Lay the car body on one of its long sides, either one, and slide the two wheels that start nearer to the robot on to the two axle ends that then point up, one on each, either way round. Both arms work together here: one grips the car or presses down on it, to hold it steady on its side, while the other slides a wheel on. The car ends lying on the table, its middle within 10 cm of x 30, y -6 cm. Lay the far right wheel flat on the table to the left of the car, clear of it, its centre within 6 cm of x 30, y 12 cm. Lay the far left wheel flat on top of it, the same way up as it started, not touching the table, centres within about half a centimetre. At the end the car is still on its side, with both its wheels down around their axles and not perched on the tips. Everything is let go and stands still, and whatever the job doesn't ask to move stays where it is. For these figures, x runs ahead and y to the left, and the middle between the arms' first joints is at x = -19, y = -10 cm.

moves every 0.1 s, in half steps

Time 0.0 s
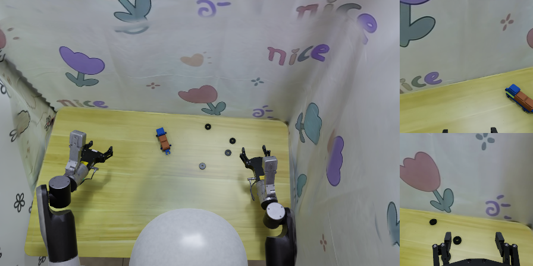C567 R553773352487525596599502513070e565766210 L413774354521559578596502473069e406761229

R480506507496498500500
R459510512492498498500
R429514523486496495500
R407520532482492495500
R390518539482490497500
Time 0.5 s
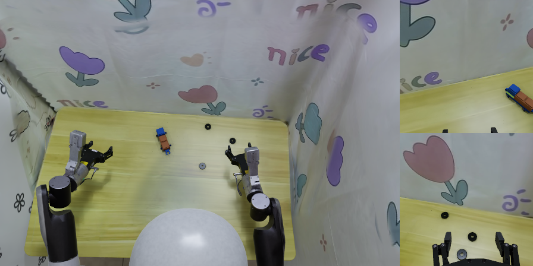C567 R538778356485537592599500516070e561769219 L413774354521559578596502473069e406761229

R382520541480492495500e472518591
R378520543478492495500e466512599
R376518543480488495500
R376516545480490495500
R378520545478490495500
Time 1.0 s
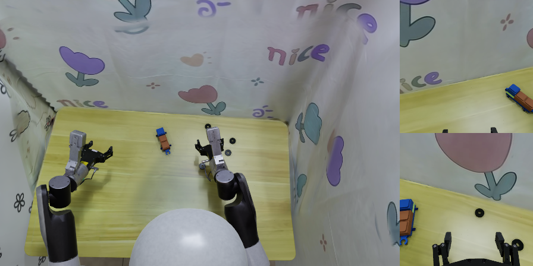C567 R509786366481557580597499524070e550770242 L413774354521559578596502473069e406761229

R374518545478490495500e438478601
R378518543480492495500e440468599
R380518543480490493495
R380520541478490493495
R396514538482492493500
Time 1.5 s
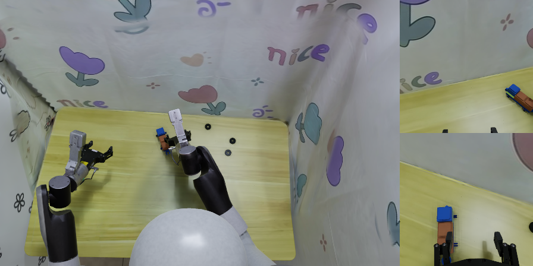C567 R479794374478573565595501531066e537761267 L413774354521559578596502473069e406761229

R418510538488494491500
R436510533490494494500
R453506530492496494500
R471502523496498494500
R487496519502498494500
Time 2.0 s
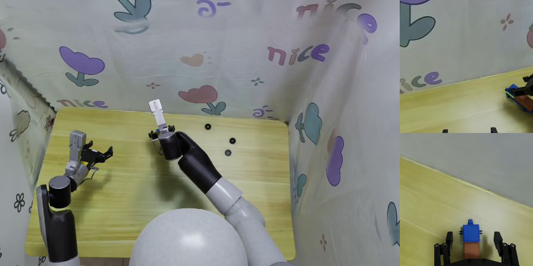C567 R465797380478579557594501534065e536745287 L413774354521559578596502473069e406761229

R494498508
hold
hold
hold
R498526498500494500490
R498550496500486500490
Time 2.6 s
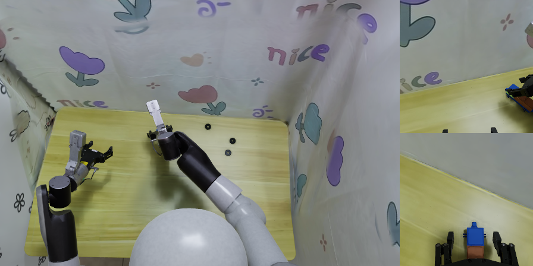C567 R462799380476579557592501538060e536744288 L413774354521559578596502473069e406761229

R510552498500488498489
R512538501500494498494
R506518500500496498461e510492508
R504508500500500498463e508492508
R508500506502500498475
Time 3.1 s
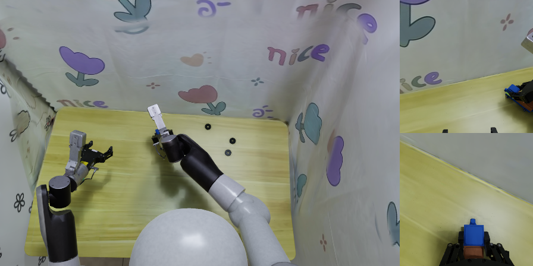C567 R463805380474579556590500543030e538743289 L413774354521559578596502473069e406761229

R506502502500500500486
R504500502500500500486
R504500502500500500486
R504484500500504502490 L510506496498502494500
R506468498498508506490 L518510493499506488500
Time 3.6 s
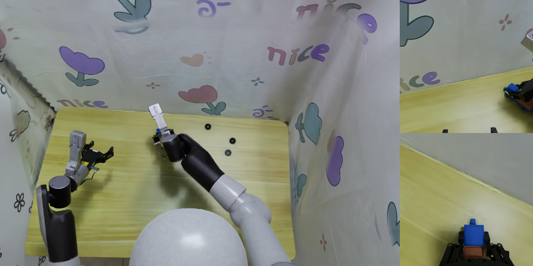C567 R464804380474579556591501541030e539744289 L414774353524558578596499471069e407762229

R506470492495516516490 L531520487497510480500
R515480489493526522490 L539528482493512476500
R519490483493532528490 L547532478491514470495
R517490481493534532490e529536469 L553534476493516468495
R521496477493536532490e531534467 L553538476491516466494
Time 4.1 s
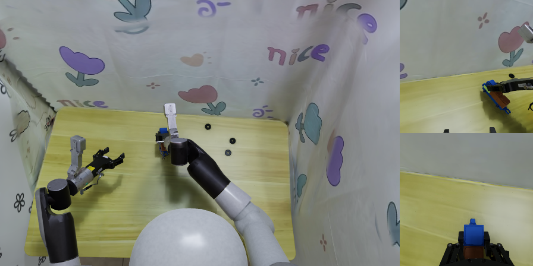C567 R467799377472576558596521519030e543750284 L425780349545554571589477461065e408762227

R525494479497534530490 L555538474491516466500
R519498475499534532490 L555536476491518466500
R521502473499536532490 L557538474491518466500e498500502
R519504471501536532490e524534453 L559538479491516466495
R519504469503534530490e526530453 L563538479491518466495
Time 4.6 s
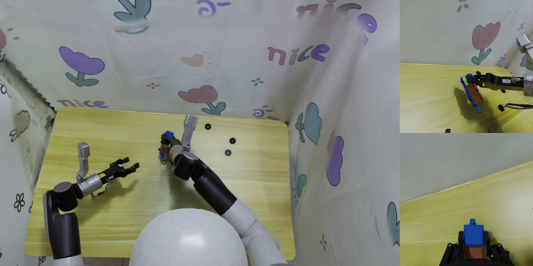C567 R474797372472567569585550485030e549761271 L442790342573538557567446450060e410763228

R519506469507532528490 L574540491493516470495
R517506467507534528490 L580542501493512474500
R515510467507532526490 L579532513497508482500
R509506470507528524490e508516460 L569526523498504492500
R505504474505520520490e511508478 L555518524e515506523
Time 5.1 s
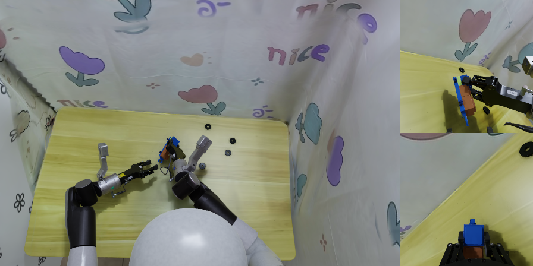C567 R478798365479556580564570468030e551767259 L460798344582528550554434448056e416766235

R505502482505514514490 L543514520e511504519
R503504486504510510490 L528510511
R498502490502506506490 L520506509
R496496496e508498508 L510502506
R496494498e509496512 L504500502
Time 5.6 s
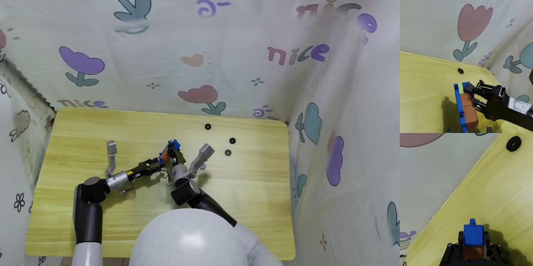C567 R479799363482553582557574465030e552767256 L465800346583527549553434447056e418766237

R500494502
hold
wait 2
L514504511
L527508519
L527506517
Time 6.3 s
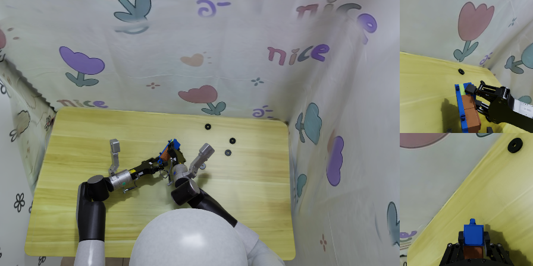C567 R479798363481553583557574465030e552767257 L468801348582528550554434447056e419767239

L519504513
L508502506502500500460
L502500502502500500460
L500500500500500500471
L500502500498500500488
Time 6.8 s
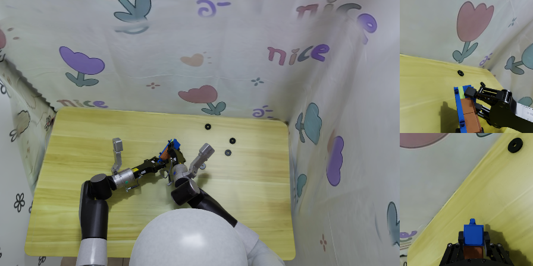C567 R479798363481553583557574465030e552767257 L470802350582527550554434447029e420767240

L500502500498500500488
L500502500500500500488
hold
hold
hold
hold
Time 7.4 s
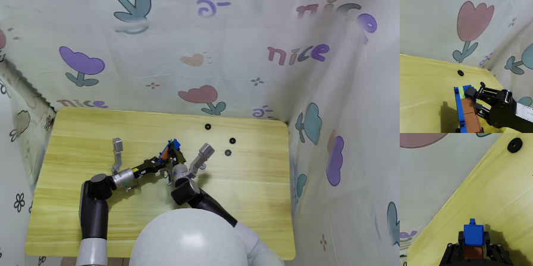C567 R479798363481553583557574465030e552767257 L470802350582527550554434447029e420767240

R500500500500500500517
R500500500500500500517
R500500500500500500514
L502496500
L500496500
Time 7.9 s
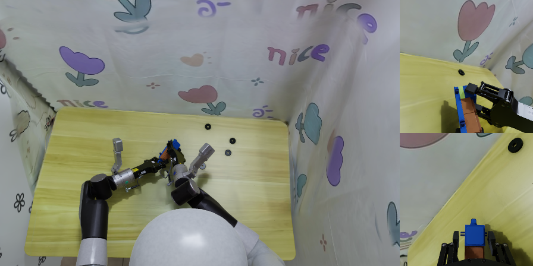C567 R479798363481553583557574465046e553767257 L469802350582527550554434447029e420767240

hold
hold
R508486490
R519470479
R525462475
R525464473
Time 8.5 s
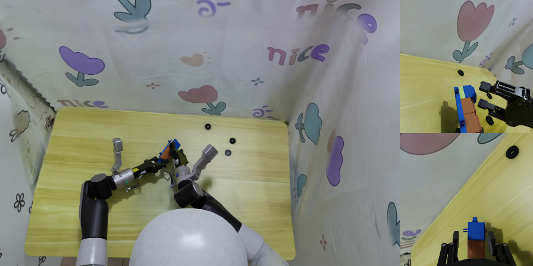C567 R482793360481553583557574465046e556768256 L470802350582527550554434447028e420767240

R519474481 L500500500504500506490
R513484489e524496507 L500502500507500514490
R508494494e517494513 L500504498513500525490
R504498500 L500504498519500529490
L500508498521500533490
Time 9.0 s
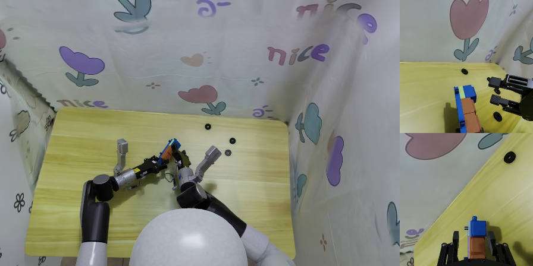C567 R484788357481553583557574465046e560767256 L469802350578535553563448442028e420767237

L500512498522500537490
L500514498522502537490
L500518498522502537490
L500518498519500533490
L502518496517500529490
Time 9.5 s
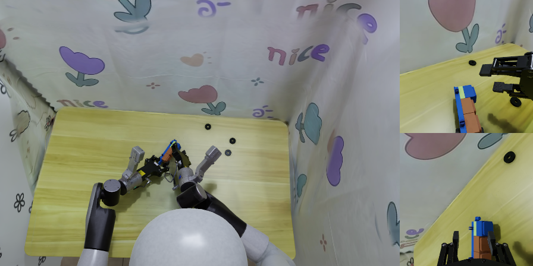C567 R484788357481553583557574465046e560767256 L469807350563548562575486435028e418766232

Re507496512 L500516498513500523490
Re509494512 L500516498511502519490
L500510500507502512490
L500506498504500506490
L498506498
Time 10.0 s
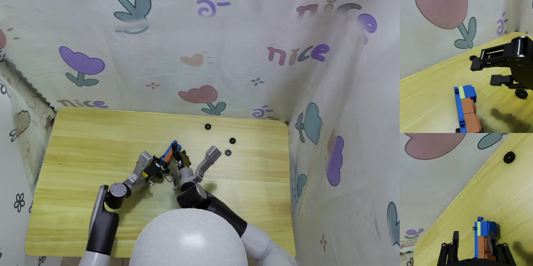C567 R484789357481553583557574465046e561766257 L469809350557550565575499434028e418766230

L498506498
L500506498
L500506498
L500504498
L500504498
L500504498
hold
R500496502502500500500e498500498
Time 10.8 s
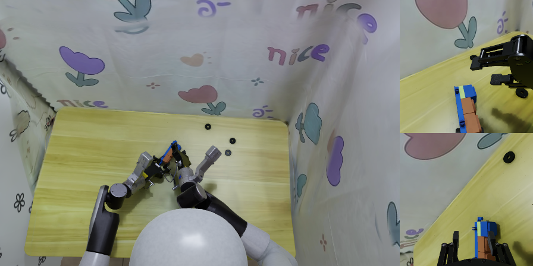C567 R484789357481553583557574465046e561766257 L469809350557550565575500434028e418766230

R498486506508498496500e496502494
R493472512514492495500e493506488
R489462514520488493500e489508479
R491452516525488489500e487510473
R489450512527484485500e483510469
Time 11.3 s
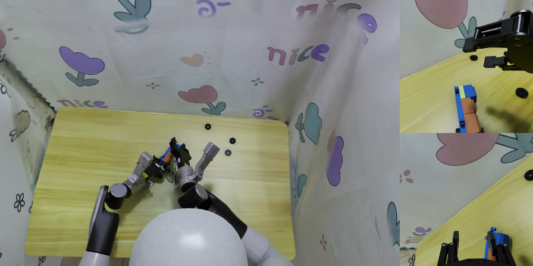C567 R483780361478540589567573484046e560768253 L469809350557550565575500434028e418766230

R490450510527482481500e482512463
R496462506525482477500e478512459
R498470502523482473500e478510455
R502488496517482469500e478510453
R506506490514482465500e476508451
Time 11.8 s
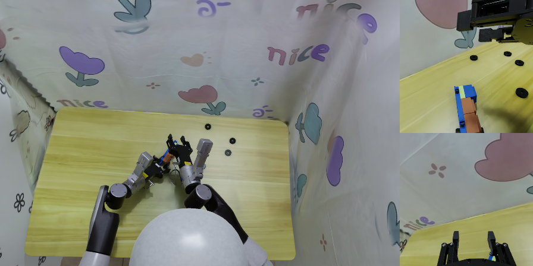C567 R482772362471527592583555510046e555770244 L469809350557550565575500434028e418766230

R517524485508484462500e476506449
R525544481498486462500e478504449
R535560478492488462500e478502451
R543570472488490463500e478500451
R550580466482492465500e480498453
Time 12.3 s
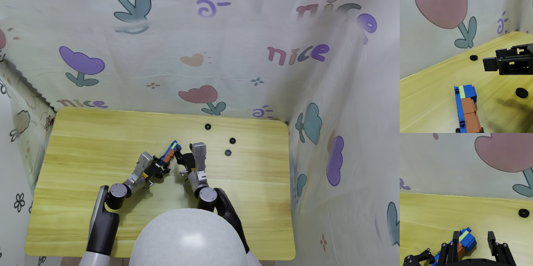C567 R489784357470539587595522523046e550771232 L469809350557550565575500434028e418766230

R556582462479494469500e482496457
R558576460477498473500e484496461
R556570460477500477500e485496467
R546554464481500481500e487496473
R537542472487502487500e491496480
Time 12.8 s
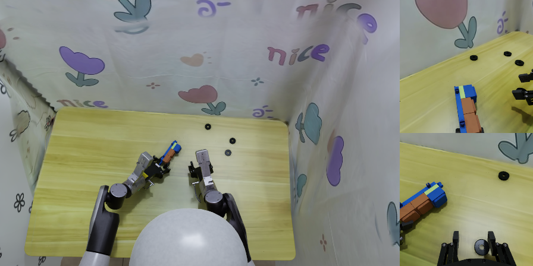C567 R504804347480562576597501524046e547770224 L469809350557550565575500434028e418766230

R521522483492502494500e493498488
R508508492e496498494
hold
hold
hold
hold
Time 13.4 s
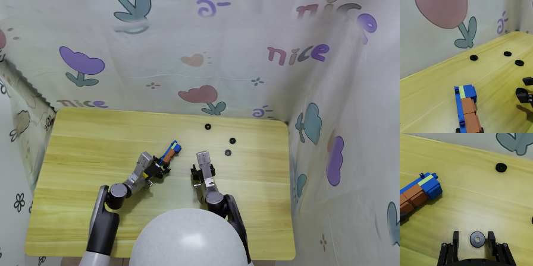C567 R505806345482564574597500524046e546770223 L469809350557550565575500434028e418766230

hold
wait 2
R508508504
R516516507
R514518505500500500495e533504513
R506516502500500500495e537504514
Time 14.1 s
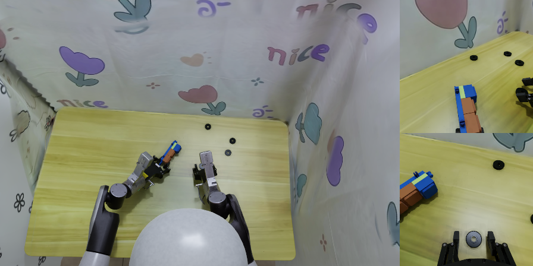C567 R507808346482564574597501523044e549770223 L469809350557550565575500434028e418766230

R502514502500498498493
R500512502500498498495
R500510500
R500508500e526500511
R500506500500500500476e524500511
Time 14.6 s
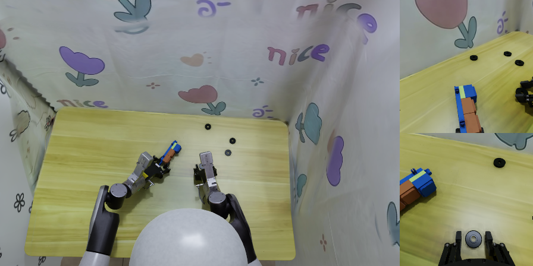C567 R507810346482564574597501523034e553771225 L469809350557550565575500434028e418766230

R502504500500498498476
R498504498500498500485
R498502498500500500490
R498502498500500500490
R500502500500500500490
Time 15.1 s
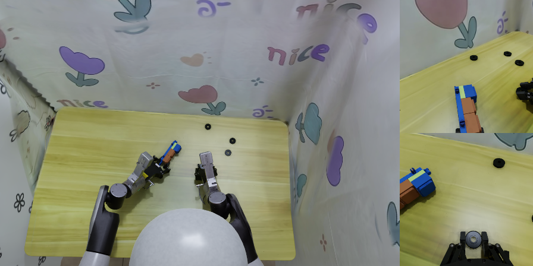C567 R508810346482564575597500524025e555771226 L469809350557550565575500434028e418766230

R496484502500498500490
R494466502500496500490
R492444508504482502490
R490436510506468504490e576494539
R489436520508464502490e586490558
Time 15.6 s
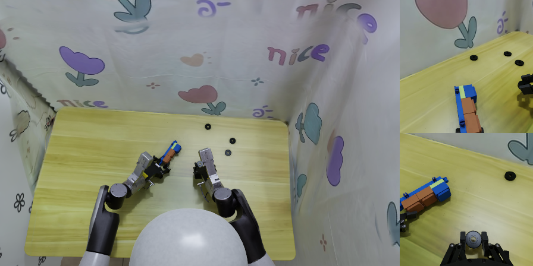C567 R505802346470563571593503536025e561770230 L469809350557550565575500434028e418766230

R479438527510462500490
R460456538510460502490
R452476546510458502490
R450492548510460502490
R452496548510462500490
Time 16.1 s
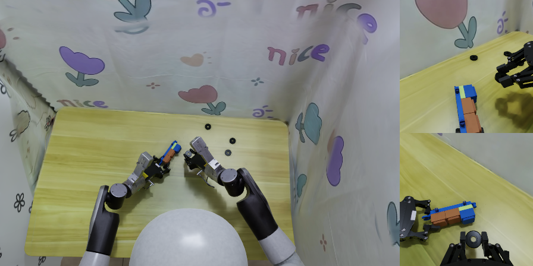C567 R491794355441556557571503570025e575765251 L469809350557550565575500434028e418766230

R456502540508466500490
R464502538508470500490
R471504531506476500490
R477504527504482500490
R477500519502490502490
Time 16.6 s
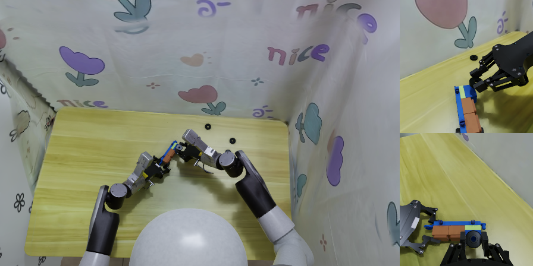C567 R484796361429554545554500584025e575760265 L469809350557550565575500434028e418766230

R481500515
R488498507
R494498504
R498496502
R496496500
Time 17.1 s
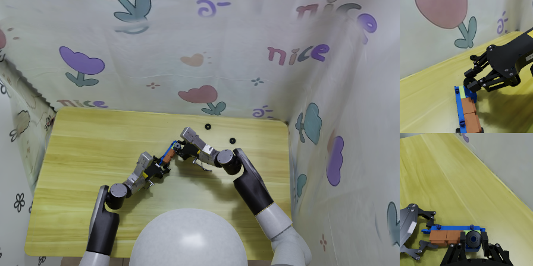C567 R482797363428553544553501585025e573759267 L469809350557550565575500434028e418766230

R496496500
R496496500
R498496500
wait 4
R494500504
R490502506
